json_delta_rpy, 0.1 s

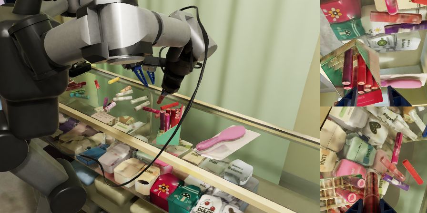R 364 -225 188, 3 59 -81, 64 61 47, 16. L 399 -65 155, 14 -52 -84, 97 23 2, 29. Camera -156 -1016 648, 47 74 -48, 84 -54 -1

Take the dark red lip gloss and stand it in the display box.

{"right": {"position": {"x": -2.0, "y": -2.3, "z": -3.8}, "rotation": {"roll": -1.3, "pitch": -0.1, "yaw": -0.1}, "grip": 0.00}, "left": {"position": {"x": 0.1, "y": 2.2, "z": -4.3}, "rotation": {"roll": 1.2, "pitch": 0.6, "yaw": 0.8}, "grip": 0.29}}
